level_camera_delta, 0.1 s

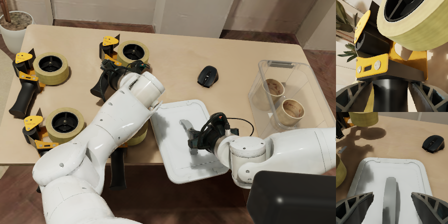R 224 736 476, -23 65 73, 94 -5 34, 57. L -69 772 686, -44 54 72, 66 74 -16, 44. Camera 853, 14 81 57, 99 -17 0

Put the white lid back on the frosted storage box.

R497509501500506504499 L480513499498482492456
